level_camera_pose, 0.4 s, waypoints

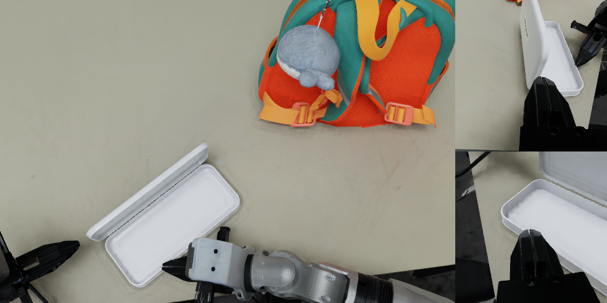R -81 654 73, -92 38 10, 11 0 99, 0. L -204 595 92, 80 32 50, 53 0 -85, 0. Camera 681, 0 93 35, 100 0 0
R480663268408538510511500599000 L449649273580532550553500415000

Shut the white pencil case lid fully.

R481666269410541510512500599000 L452650280580533551554499416000
